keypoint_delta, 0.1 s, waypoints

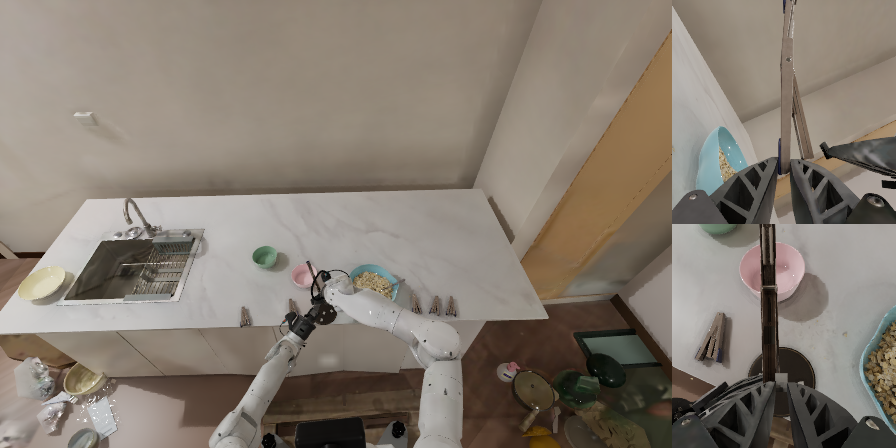R -56 1075 661, -23 85 48, 91 1 41, 7. L -71 1123 660, 57 -23 79, 18 -90 -40, 7. Camera 1250, -1 72 69, 100 2 0

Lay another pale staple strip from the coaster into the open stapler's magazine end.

R501502498505500502497499499 L508502500497507504500494498
